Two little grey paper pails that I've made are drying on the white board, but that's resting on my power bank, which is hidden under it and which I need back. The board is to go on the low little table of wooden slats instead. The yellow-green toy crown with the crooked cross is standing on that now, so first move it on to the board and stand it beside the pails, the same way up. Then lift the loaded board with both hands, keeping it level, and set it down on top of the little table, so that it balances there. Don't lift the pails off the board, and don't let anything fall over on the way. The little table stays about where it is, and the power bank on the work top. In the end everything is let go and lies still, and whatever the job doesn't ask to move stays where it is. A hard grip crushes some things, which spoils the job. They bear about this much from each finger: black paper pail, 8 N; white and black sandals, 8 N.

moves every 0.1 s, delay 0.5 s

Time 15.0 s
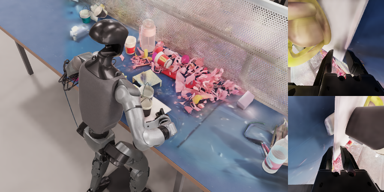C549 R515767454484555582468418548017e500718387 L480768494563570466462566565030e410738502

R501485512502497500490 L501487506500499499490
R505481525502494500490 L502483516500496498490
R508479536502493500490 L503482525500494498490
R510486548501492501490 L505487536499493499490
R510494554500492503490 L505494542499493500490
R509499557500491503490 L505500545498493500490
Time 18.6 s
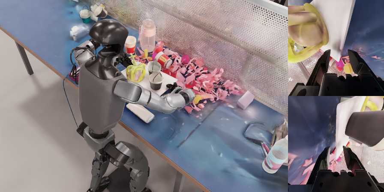C549 R531770499463548580462414534031e525725435 L482767536565574483447560559045e422725519

R505495502 L501492504
R505496501 L501493505
R506497501 L501493505
R506496501 L500494505
R505497501 L501495504
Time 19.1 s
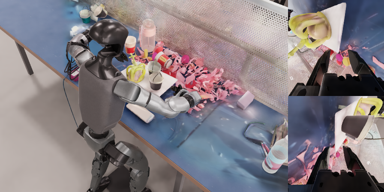C549 R534764491462548579462414534031e527722427 L474758538566573483447561559045e416717520

R504498502 L501497503
R502498502 L500498502
R502499501
hold
hold
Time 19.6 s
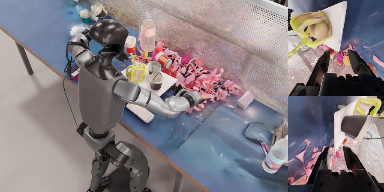C549 R535764491462547580462414533031e527721427 L475757538566573484448561560045e415716520

hold
hold
hold
hold
hold
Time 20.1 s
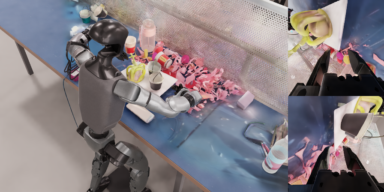C549 R535763491463547580462414533031e527721427 L475756539567573484448561560045e415716520

hold
hold
hold
hold
hold
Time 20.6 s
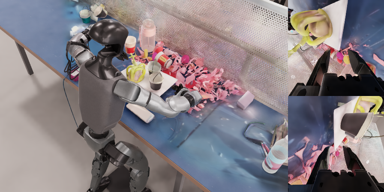C549 R536763491463547580462414533031e527721427 L475756539567573484448561560045e415716520

hold
hold
hold
hold
hold
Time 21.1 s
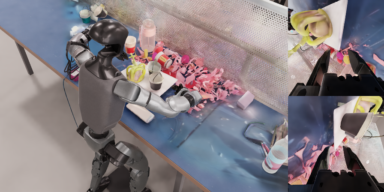C549 R536763491463547580462414533031e527721427 L475756539567573484448561560045e415716520

done
